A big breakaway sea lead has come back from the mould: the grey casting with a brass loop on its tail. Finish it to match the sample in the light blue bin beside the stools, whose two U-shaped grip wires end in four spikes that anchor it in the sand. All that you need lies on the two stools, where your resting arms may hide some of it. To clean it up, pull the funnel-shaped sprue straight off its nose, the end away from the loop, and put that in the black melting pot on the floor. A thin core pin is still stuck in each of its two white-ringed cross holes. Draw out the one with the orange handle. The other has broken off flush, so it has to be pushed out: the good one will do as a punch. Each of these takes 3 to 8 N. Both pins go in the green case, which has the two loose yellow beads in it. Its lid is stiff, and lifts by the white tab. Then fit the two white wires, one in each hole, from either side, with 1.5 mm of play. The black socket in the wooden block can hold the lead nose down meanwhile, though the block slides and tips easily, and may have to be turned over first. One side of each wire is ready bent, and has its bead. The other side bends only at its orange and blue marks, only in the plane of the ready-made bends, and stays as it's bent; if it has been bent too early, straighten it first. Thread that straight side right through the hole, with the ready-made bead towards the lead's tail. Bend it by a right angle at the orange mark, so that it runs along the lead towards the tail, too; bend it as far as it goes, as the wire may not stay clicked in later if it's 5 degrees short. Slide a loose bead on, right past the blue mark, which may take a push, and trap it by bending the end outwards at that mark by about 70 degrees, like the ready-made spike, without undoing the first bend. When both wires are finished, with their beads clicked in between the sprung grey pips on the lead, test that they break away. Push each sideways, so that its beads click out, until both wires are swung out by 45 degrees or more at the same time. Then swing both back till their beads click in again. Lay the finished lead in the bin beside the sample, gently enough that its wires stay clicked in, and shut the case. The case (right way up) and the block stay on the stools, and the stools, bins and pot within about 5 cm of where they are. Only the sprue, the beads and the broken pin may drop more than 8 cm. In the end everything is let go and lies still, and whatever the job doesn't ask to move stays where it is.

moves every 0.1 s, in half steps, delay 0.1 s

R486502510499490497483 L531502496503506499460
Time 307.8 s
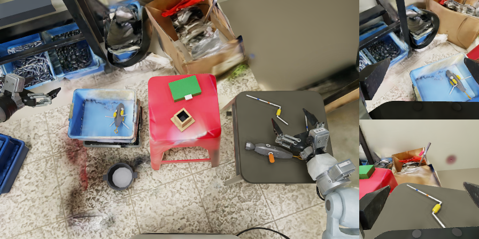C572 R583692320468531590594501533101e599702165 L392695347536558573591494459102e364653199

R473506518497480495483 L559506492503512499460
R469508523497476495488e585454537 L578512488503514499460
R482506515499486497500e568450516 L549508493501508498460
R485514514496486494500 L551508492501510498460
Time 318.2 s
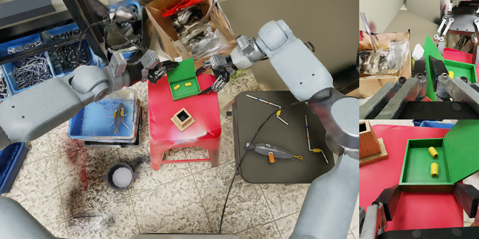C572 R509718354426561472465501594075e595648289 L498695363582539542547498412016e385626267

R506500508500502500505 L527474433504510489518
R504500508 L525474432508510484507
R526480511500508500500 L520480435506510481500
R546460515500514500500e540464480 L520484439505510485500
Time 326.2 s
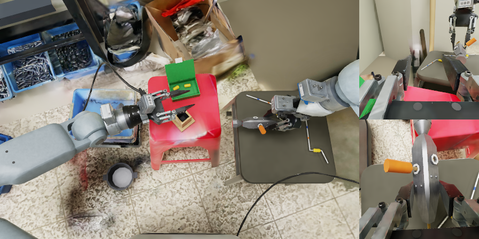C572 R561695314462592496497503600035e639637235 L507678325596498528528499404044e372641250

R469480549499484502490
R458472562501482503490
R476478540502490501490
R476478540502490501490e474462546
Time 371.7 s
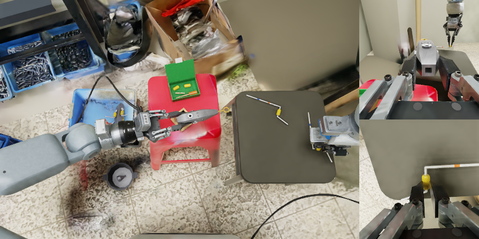C572 R606707296510599494502506600010e631599215 L506679310598499519519498402029e371633246

R433472480501494504490
R430480477501492504490e483472494
R453484484501494503490e480468497
R456486485501494503490
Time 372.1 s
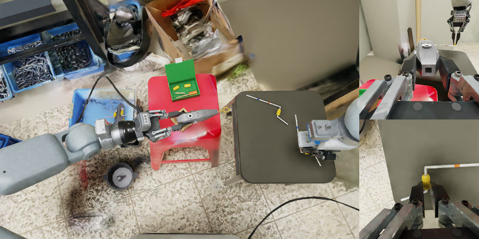C572 R595702292507600495499506600010e629596214 L506679310598499519519498402029e371633246

R441484480501494504490
R430480477501492504490
R453486484e478470501
R454488485501496503490e474464502
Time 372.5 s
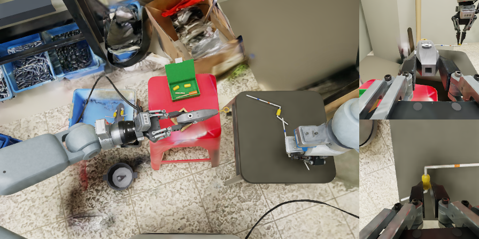C572 R584699289504600495495505600010e628593213 L506679310598499519519498402029e371633246

R446486480501494503490
R432482475501492504490
R454488485
R454490485499494502490e471464505
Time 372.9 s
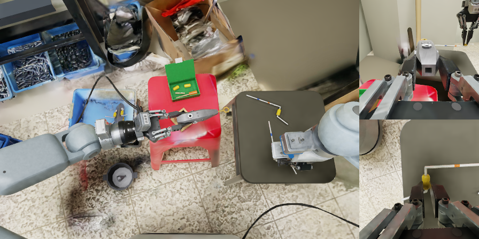C572 R573696285501600496492504600010e624588214 L506679310598499519519498402029e371633246

R441486480499494504490e462454506
R434482476501492503490
R457490484
R456490481499494502490e470470503
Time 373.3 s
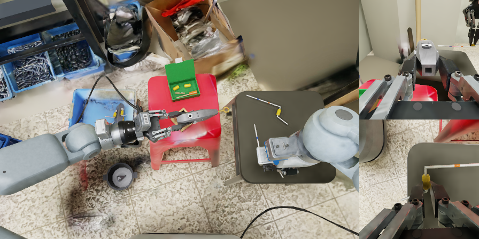C572 R561694281499600496488504599010e618582215 L506679310598499519519498402029e371633246

R442486479499494504490e459460503
R436484477501492503490
R457490484
R455490483501494503490e463468498
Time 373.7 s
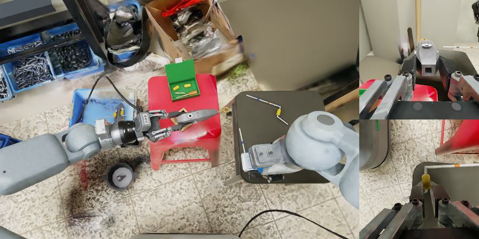C572 R550691278497600496485504599010e612576216 L506679310598499519519498402029e371633246

R442486479501494504490e450460498
R438484477501492503490
R458488486
R456490485499496502490e459472497
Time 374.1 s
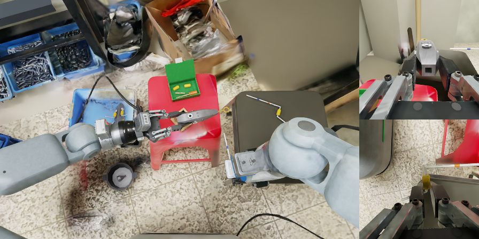C572 R539688274494600496481503598010e605570216 L506679310598499519519498402029e371633246

R441486480501494504490e447466495
R441484482503492503490
R460488487
R468492496500496500490
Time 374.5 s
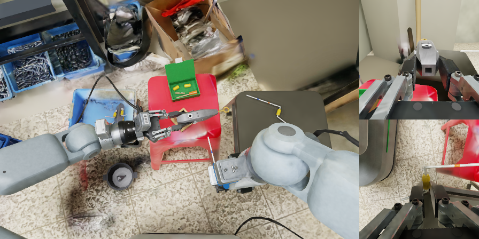C572 R528685270491600496478502597010e597565216 L506679310598499519519498402029e371633246

R465492503e454478504
R475494506501498503490e455478496
R488496517
R493498521
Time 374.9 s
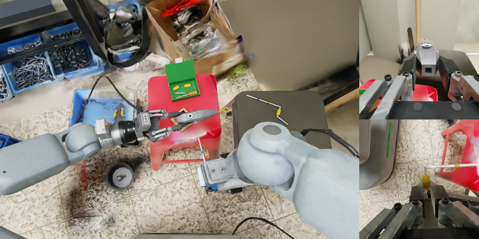C572 R523684270490599495476502597010e591562217 L506679310598499519519498402029e371633246

R493498521
R494500517
R495500515e477492507
R495500515e475490506
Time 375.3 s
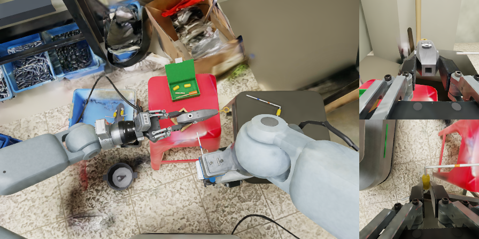C572 R521684274490599495476502597010e589561219 L506679310598499519519498402029e371633246

R499498516
R497498516
R499500510
hold
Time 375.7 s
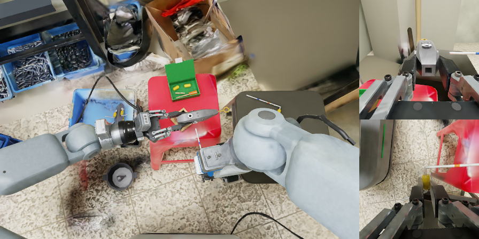C572 R521684277490599496476502597010e586560220 L506679310598499519519498402029e371633246

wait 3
R501502503
R503502505498500499490
R500502506
R499500508
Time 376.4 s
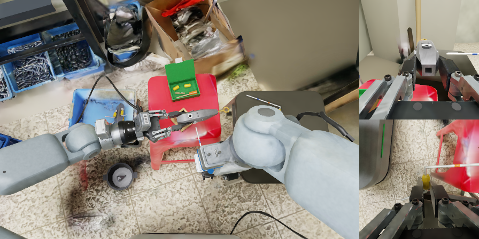C572 R521684278490599495476502597010e585560221 L506679310598499519519498402029e371633246

R497500508
R497500508
R498500506
hold
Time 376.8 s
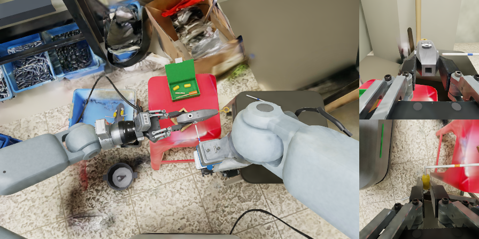C572 R521684279490599495476503597010e585560223 L506679310598499519519498402029e371633246

hold
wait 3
R499498502
R498498506
R497500509
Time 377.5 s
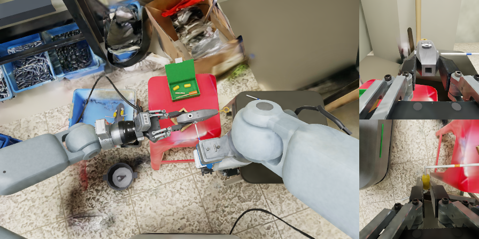C572 R521684280490599495476503597010e584560223 L506679310598499519519498402029e371633246

R496500511
R496500513
R497500516
R496500513e504504520
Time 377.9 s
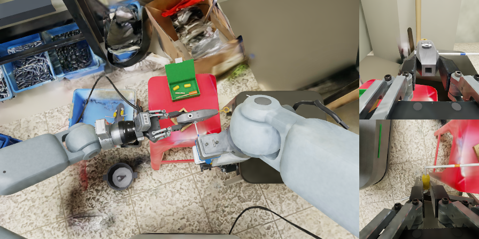C572 R520684282490599495476503597010e584560225 L506679310598499519519498402029e371633246

R497498508e505504516
hold
hold
hold
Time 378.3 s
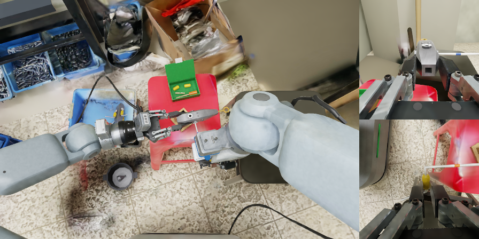C572 R520684283490599495476503597010e584561228 L506679310598499519519498402029e371633246

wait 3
R495500522498500499490
R490500543
R486500554
R486500554e495514553
R486500554e498518556 Le494516492
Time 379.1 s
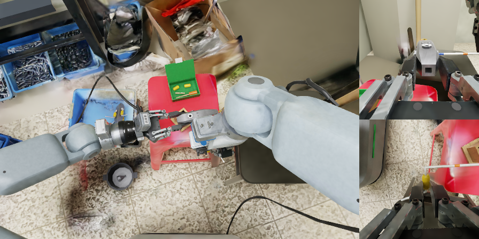C572 R518684291491599494476504597010e581561234 L506679310598499519519498402029e371634246

R484500554 Le494518492
R484500554
R486500554
R491500535498500499514e499514535
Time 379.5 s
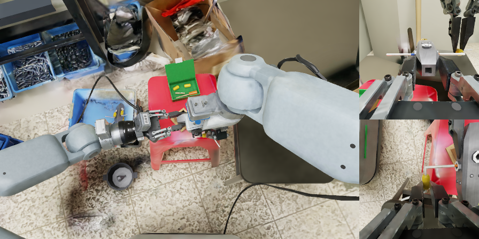C572 R515684302491599494476504597010e580564243 L506679310598499519519498402029e370635245

R496500513500500500514e508512520
R496500501500500500512
hold
hold
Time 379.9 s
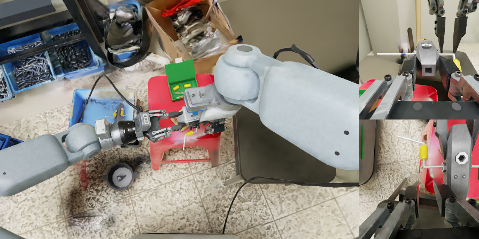C572 R514684305491599494476504597022e580565246 L506679310598499519519498402029e370635245

hold
hold
R504472501499500502500
R507442504498500506500
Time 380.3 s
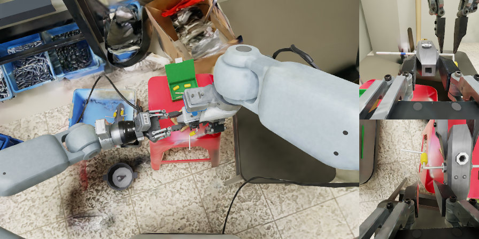C572 R515684304491599493476505597023e580565246 L506679310598499519519498402029e370636245

R503450509
R497462514500502519500e552518494 L500500500473500493490e496514494
R494464511494500532500e579534503 L500500500446500486490e496514494
R492462518492502537500 L500500500435500485490
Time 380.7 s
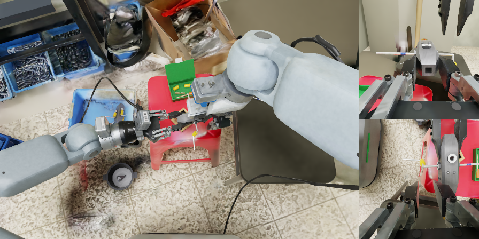C572 R514674305482598491475504597023e587567243 L506679310598498520519483403029e370637245

R491466520492502537500 L500500500435500485490
R486474535492502537477 L500498500463500490490
R481482551492502537477 L500500500492500497490
R475494561493502534486e535560558 L500502500522500505490
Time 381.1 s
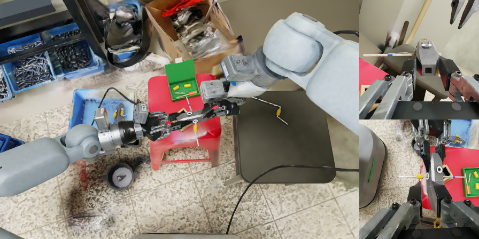C572 R511667311456589486475503597007e600576247 L506680311598497520516450415029e370637244

R473500569494502530500e525564565 L499500502543500510490
R474504559494502525500 L499500502541500509490
R476508553493502527500 L499500502547500511490
R475514549493500534500 L501500503561500514490
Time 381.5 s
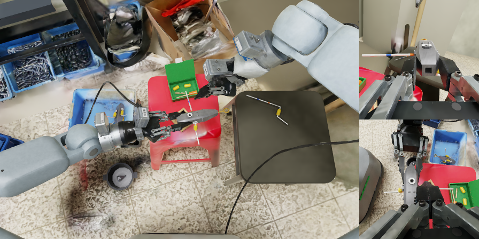C572 R506667322439577483475502597000e604587258 L506680310598498519518477405029e370637244

R481526532491502535500 L501498503537500508490
R487532515491502535500 L499498502508500503490
R488532504492500531500e536574525
R491530501493502527500e531570521
